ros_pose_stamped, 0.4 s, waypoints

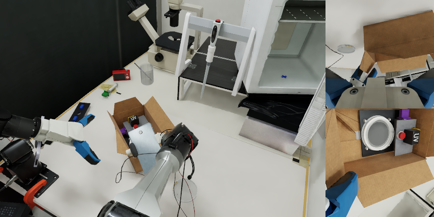R 257 -159 128, 37 42 -83, 45 70 55, 41. L 137 21 188, 57 -48 -67, 71 69 11, 0. Camera -208 -416 820, 63 35 -69, 48 -88 -1
right_pose: {position: {x: 0.2568, y: -0.1593, z: 0.1282}, orientation: {x: 0.283, y: 0.914, z: 0.265, w: 0.119}}
right_gripper: {position: 0.0409}
left_pose: {position: {x: 0.1372, y: 0.0205, z: 0.1882}, orientation: {x: 0.378, y: 0.833, z: -0.109, w: 0.390}}
left_gripper: {position: 0.0000}

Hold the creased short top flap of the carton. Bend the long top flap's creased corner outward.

right_pose: {position: {x: 0.2590, y: -0.1580, z: 0.1306}, orientation: {x: 0.280, y: 0.913, z: 0.269, w: 0.125}}
right_gripper: {position: 0.0136}
left_pose: {position: {x: 0.1648, y: -0.0287, z: 0.1684}, orientation: {x: 0.373, y: 0.848, z: -0.093, w: 0.365}}
